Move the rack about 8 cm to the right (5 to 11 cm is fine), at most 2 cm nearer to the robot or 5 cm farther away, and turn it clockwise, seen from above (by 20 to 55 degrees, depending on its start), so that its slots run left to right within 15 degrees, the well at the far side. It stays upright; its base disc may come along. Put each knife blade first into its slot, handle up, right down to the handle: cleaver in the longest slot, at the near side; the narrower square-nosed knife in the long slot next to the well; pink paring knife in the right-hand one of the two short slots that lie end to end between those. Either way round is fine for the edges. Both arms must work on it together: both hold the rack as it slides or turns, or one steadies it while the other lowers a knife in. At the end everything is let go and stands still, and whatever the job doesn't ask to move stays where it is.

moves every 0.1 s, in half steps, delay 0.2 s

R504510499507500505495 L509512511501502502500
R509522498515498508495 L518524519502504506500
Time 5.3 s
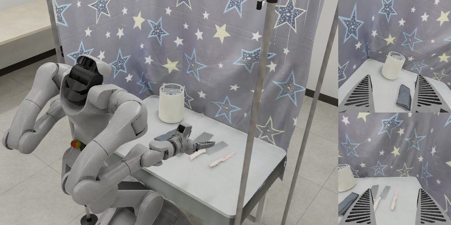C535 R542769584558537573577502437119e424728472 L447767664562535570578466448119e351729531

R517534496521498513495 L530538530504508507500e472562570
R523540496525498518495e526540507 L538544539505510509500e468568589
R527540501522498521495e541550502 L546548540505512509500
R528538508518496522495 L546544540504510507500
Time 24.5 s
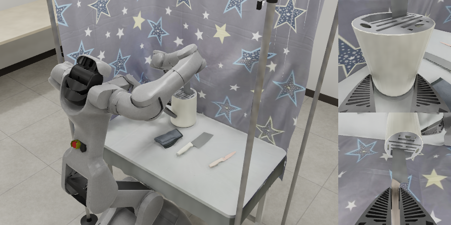C535 R530750710546552572415501553019e531678577 L513822715578562508510500400113e390741649

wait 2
R502530499
R502558499
R499578498496498498500
R497580500493498495500
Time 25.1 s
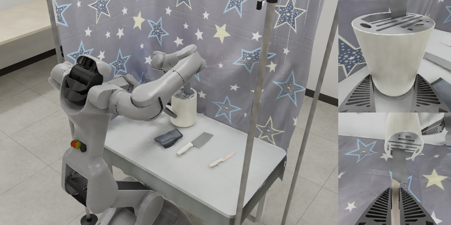C535 R531754709546552572415501553019e531680578 L513822715578562508510500400112e390741649

R497566500495500494500
R494560499495500494500
R496554498494500492500
R496550498494498492500
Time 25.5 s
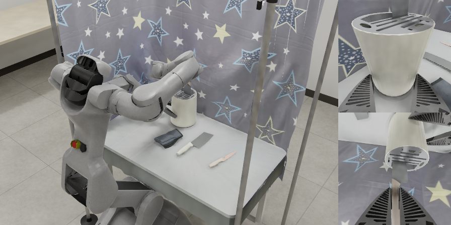C535 R531767710548553570416506553019e528688580 L513822715578562508510500400112e390741649

R496542498495498494500
R497530497
R497526497497498497500
R499524498
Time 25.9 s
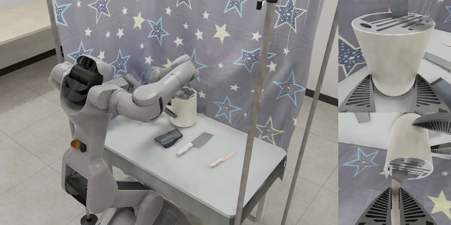C535 R531775709550553569416511553019e525692582 L513822715578562508510500400112e390741649

R497522500497500497500
R497518500
R497518497497500497500
R499518496
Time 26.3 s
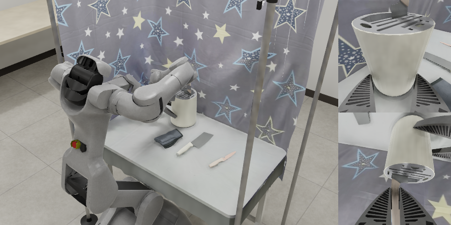C535 R531778710550553568416512553019e524695583 L513822715578562508510500400112e390741649

R499516498497498497500
R499514498
R499510498
R496508498
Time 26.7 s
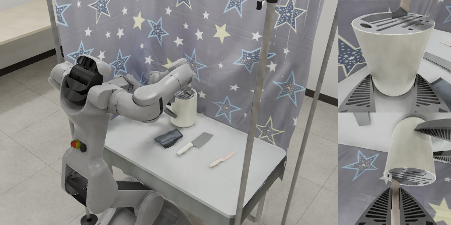C535 R532780709551553568416514553019e523696583 L513822715578562508510500400112e390741649

R497504500
R499504498
R499504498
R497504500
R499504498
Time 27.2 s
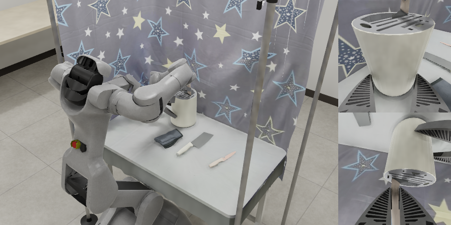C535 R531780710551553568416514553019e523696583 L513822715578562508510500400112e390741649

hold
hold
hold
R500502500497500500520
R500502500497500500520
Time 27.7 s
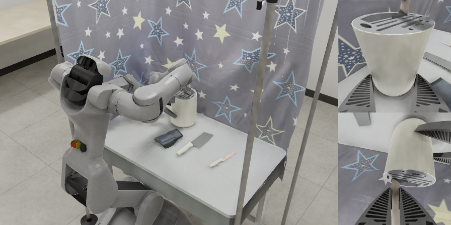C535 R531781709551553568416514552019e523697583 L513822715578562508510500400112e390741649

R498498501500500500512
hold
hold
hold
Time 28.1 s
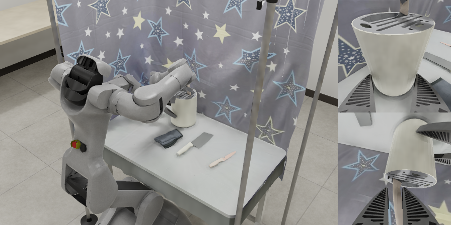C535 R532781709551553567416515552037e523696583 L513822715578562508510500400112e390741649

R486486483
R473474465
R476464455488492502500
R482462450478482502500
R496460449474476500500
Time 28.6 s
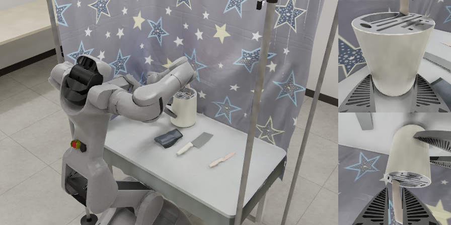C535 R527779703549556566414516549037e526690581 L513822715578562508510500400112e390741649

R501466448473472499500
R504468445476470499511
R507470442476470499511
R515476440477470498506
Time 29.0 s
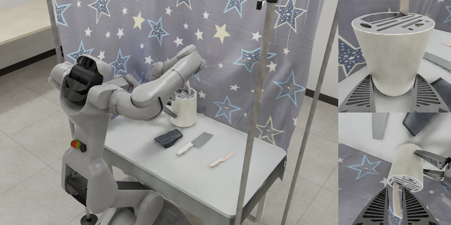C535 R524774692535569563406522527041e533675574 L513822715578562508510500400112e390741649

R517478442481468495500
R519484438482466494500
R520486439482466494500
R523488440485466494500
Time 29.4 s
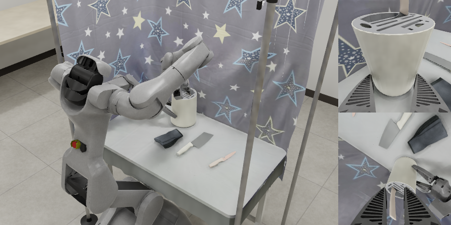C535 R524771680521578559403526500046e538663564 L513822715578562508510500400112e390741649

R524492441486464493500e523476447
R524498441486466493500
R525502440486466493500
R526504444488464492500
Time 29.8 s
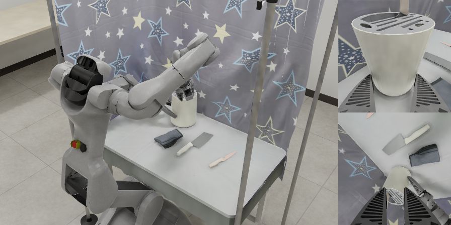C535 R527771668509584554408528472046e542657555 L513822715578562508510500400112e390741649

R528506446490466491500
R527510449491466489500
R524512454491464489500
R524516460491464489500
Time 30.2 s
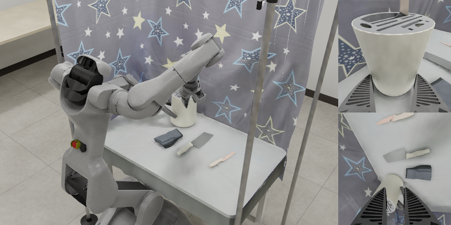C535 R532773656502588548421530447046e545654547 L513822715578562508510500400112e390741649

R525518461491464489500
R525522461491464489500e511506475
R526522465494464489500e511510478
R527530464493466488500
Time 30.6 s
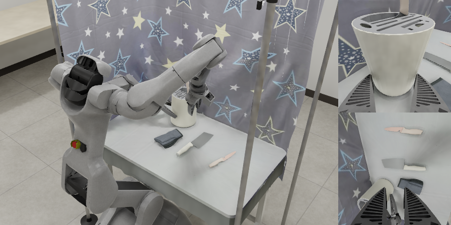C535 R536778647497591541441531426046e546653542 L513822715578562508510500400112e390741649

R526534465491466486500
R527536467491464486500
R527540467491464486500
R526542468490466485500
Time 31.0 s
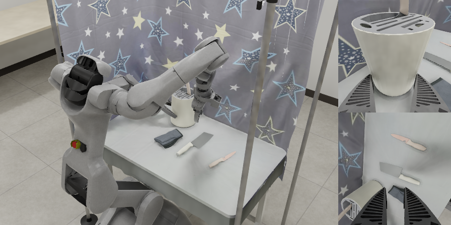C535 R542784640496594535465531412046e547654541 L513822715578562508510500400112e390741649

R526546468492466484500
R527550470490466482500e508524509
R527550473490468482500e508528509
R525552474492468481500
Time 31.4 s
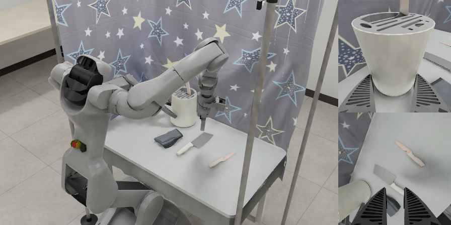C535 R548793633500596527492527404046e547656543 L513822715578562508510500400112e390741649

R525556471491468479500
R525560471492468478500
R525560474492468478500e496520529
R525562471492470475500e493520535
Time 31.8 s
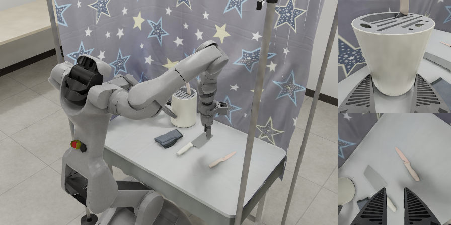C535 R554804628509597523518521404046e547660547 L513822715578562508510500400112e390741649

R525564471492470475500
R523564471495470475500
R521556475496474477500
R512542480497482484500e471506553
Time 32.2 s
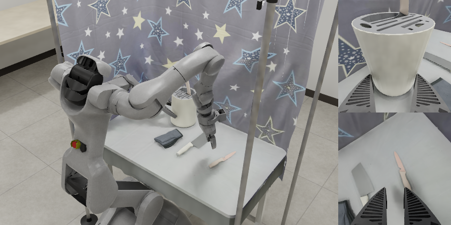C535 R560816623521595522541512409046e545663555 L513822715578562508510500400112e390741649

R510534487497484487500e467502554
R511528491497484487500
R508526488499486490500
R507522489501488492500e478510534
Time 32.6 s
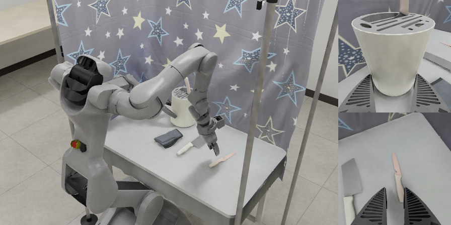C535 R563823620529593523552505415046e541665563 L513822715578562508510500400112e390741649

R505518493499492493500e473504536
R502514499498492494500
R505512496499494496500
R507510496501494494500
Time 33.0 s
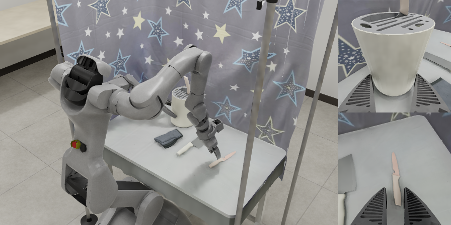C535 R563827618531592524557502418046e538667568 L513822715578562508510500400112e390741649

R506510498501494494500e490510513
R503512495499494496500e495510509
R503510495500496497500
R503506495
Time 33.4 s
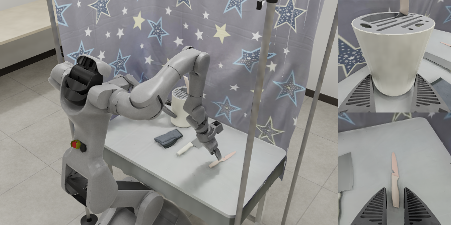C535 R565828618533591526560501420046e536669570 L513822715578562508510500400112e390741649

R502504496
hold
hold
hold
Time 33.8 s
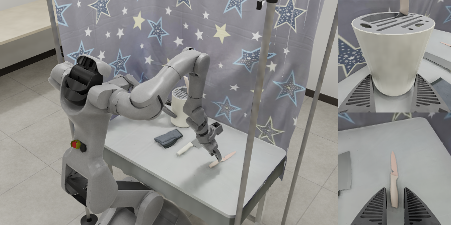C535 R565829617534590526560500420046e537670570 L513822715578562508510500400112e390741649

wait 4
R498510501
R497522503
R498526504
R498522507
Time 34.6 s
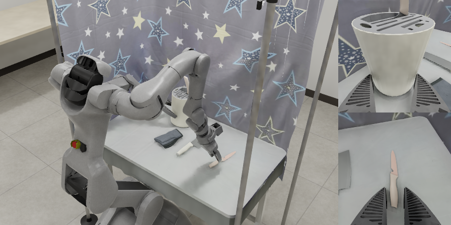C535 R565831616534590526561500420046e537672570 L513822715578562508510500400112e390741649

R498514507
R498512507502498499500
R498510507
R498510504
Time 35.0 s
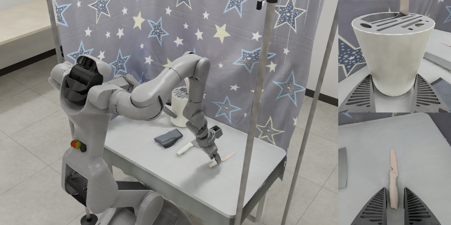C535 R565835617534590526561500421046e537675571 L513822715578562508510500400112e390741649

R499510506
R499510506
R501508504
R501506504
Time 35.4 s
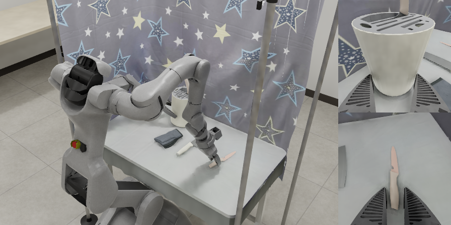C535 R564837617534590526561500421046e537677571 L513822715578562508510500400112e390741649

R501504504500500500495
R501500504500500500495
R500500503500500500492
R498500501500500500492
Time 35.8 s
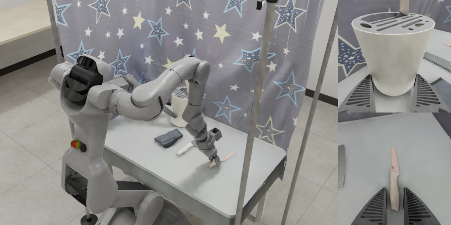C535 R565838617534590527561500421041e537679571 L513822715578562508510500400112e390741649

R498500501500500500492
R498500501500500500492
R498500501500500500492
R498500501500500500492
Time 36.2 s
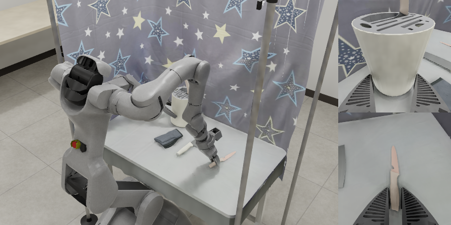C535 R565838617534590527561500421028e537679571 L513822715578562508510500400112e390741649

R500500500500500500492
R500500500500500500492
R500500500500500500495
R500500500500500500495
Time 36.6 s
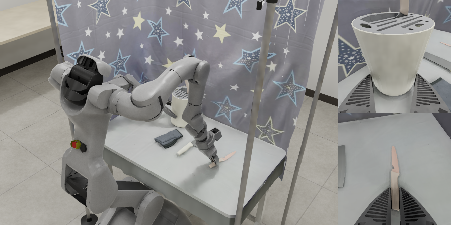C535 R565838617534590527561500421020e537679571 L513822715578562508510500400112e390741649

R500500500500500500506
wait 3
R500482500
R500462500
R494448505498512504500
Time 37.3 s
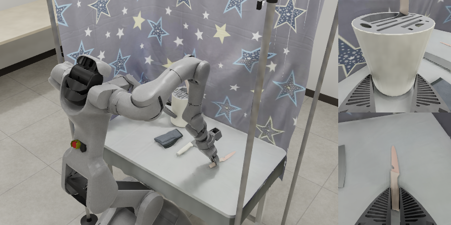C535 R564837617534590527561500421020e537677571 L513822715578562508510500400112e390741649

R486442512498524510500
R478434518499528514500
R475430520500530516500e499440477
R484448518502522512500
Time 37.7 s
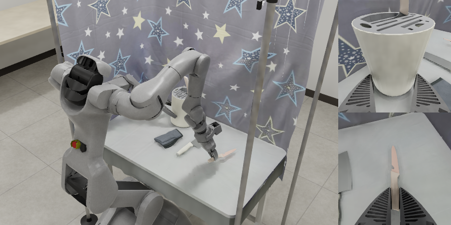C535 R561827618532593520550501414020e537669569 L513822715578562508510500400112e390741649

R484448518503520510500
R474438516503526516500
R480448517503520513500e519476461
R481446518505522512500e524482457
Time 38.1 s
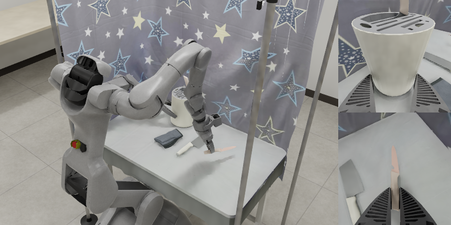C535 R557818620527595516536505407020e537662565 L513822715578562508510500400112e390741649

R476438518506528513500
R483450514506522511500
R482450515508522509500
R470440517507528512500e514482460
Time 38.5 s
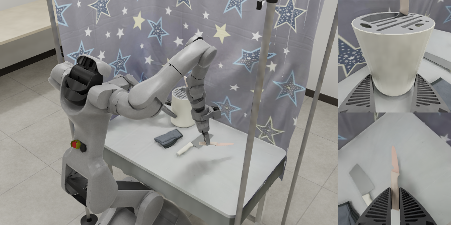C535 R552807623520597515519511402020e541657557 L513822715578562508510500400112e390741649

R480448517506520508500e513490466
R483452511508524509500
R470442514509530511500
R482452515508522506500
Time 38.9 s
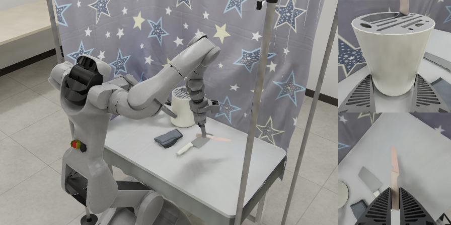C535 R546797626515598516501516401020e542654552 L513822715578562508510500400112e390741649

R482452515508522506500
R468444518511530507500
R482458515508520504500
R484458516508522504500
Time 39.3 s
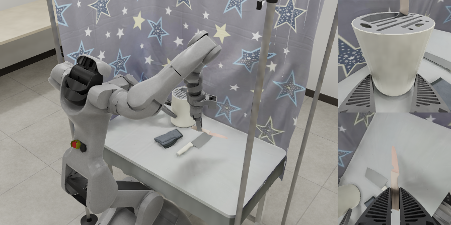C535 R540787629512597519481521404020e542651549 L513822715578562508510500400112e390741649

R473446520511532507500
R472438526515534506500
R475442523517536504500
R475446523518536506500
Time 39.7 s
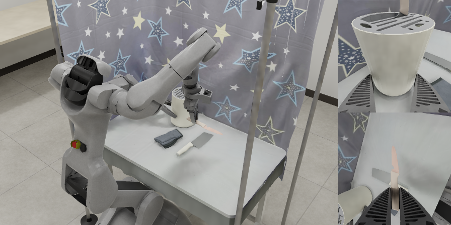C535 R535778633512596524462526412020e541648547 L513822715578562508510500400112e390741649

R478448524518534506500
R479450525518532506500
R481452527518532506500
R482456528518532506500
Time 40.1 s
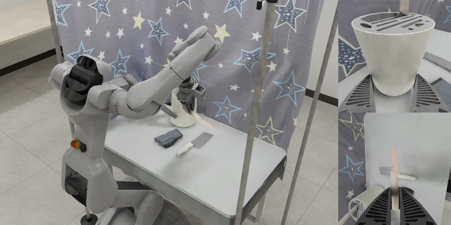C535 R529768639514593533439534428020e541646546 L513822715578562508510500400112e390741649

R486458530521532506500
R490460535521532506500
R487462537522530508500
R487464544524528506500e504508505
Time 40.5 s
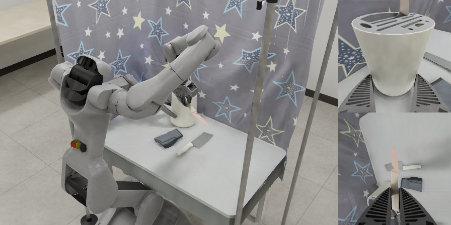C535 R525760644518589541423538450020e540646547 L513822715578562508510500400112e390741649

R486466546524530506500e504512507
R486476543523530509500
R489476546523528509500
R490480547523528509500
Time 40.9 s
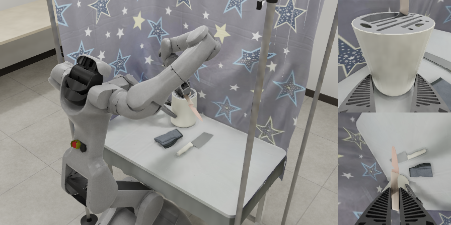C535 R524753653524582551412541475020e540648548 L513822715578562508510500400112e390741649

R491482552524530506500
R491484555524528506500
R493486558525528508500
R499488561525528511500
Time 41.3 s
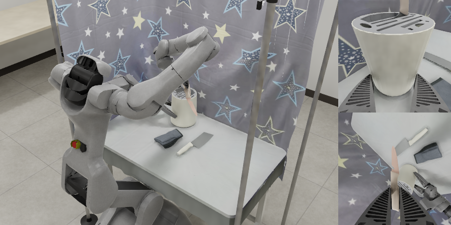C535 R523749664532574559408539501020e540651553 L513822715578562508510500400112e390741649

R500490562523528509500
R504492567525528508500
R504494570526528510500
R500500541515516508500
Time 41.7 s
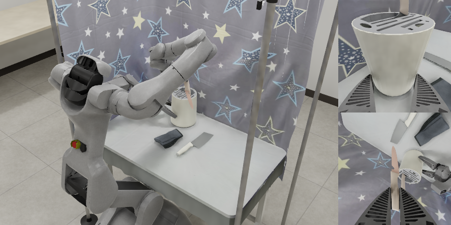C535 R524745677540565564409531526020e538656560 L513822715578562508510500400112e390741649

R502500543515514508500
R509494560522520508500
R504496546517516504500e476512533
R500500544518514506500e473512533
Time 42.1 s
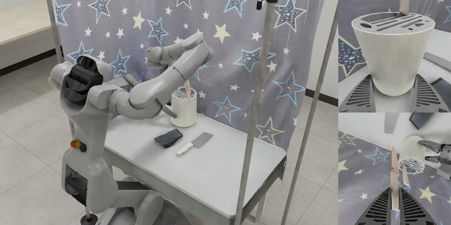C535 R526744688546558567412521542020e536663568 L513822715578562508510500400112e390741649

R508496553521516506500
R509500545518514506500
R506504532512510505500
R506504529511508504500e480508519
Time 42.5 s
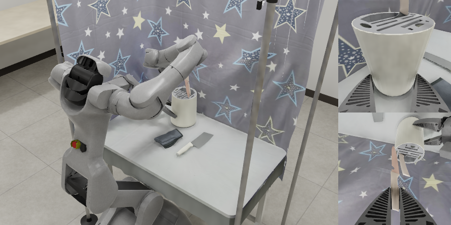C535 R526743698550552569416511553020e531667574 L513822715578562508510500400112e390741649

R505502525510506502500e480498517
R501498517507504502500
R502494514507504502500
R505500512504504502500
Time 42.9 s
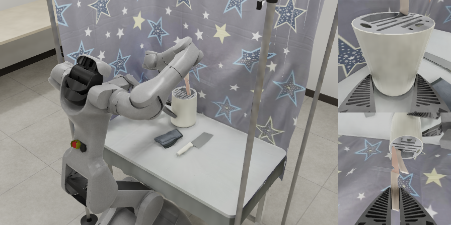C535 R527744703552548571418505557020e528670578 L513822715578562508510500400112e390741649

R503504510504502502500
R503504510504502502500e486492509
R504506507504502502500e485490510
R504500507
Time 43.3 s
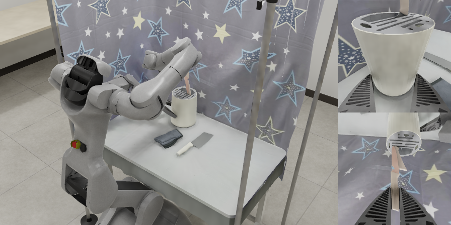C535 R527745705552547571419502558020e527671579 L513822715578562508510500400112e390741649

R507504505503504500500
R508510504
R507516502503504500500
R507510499
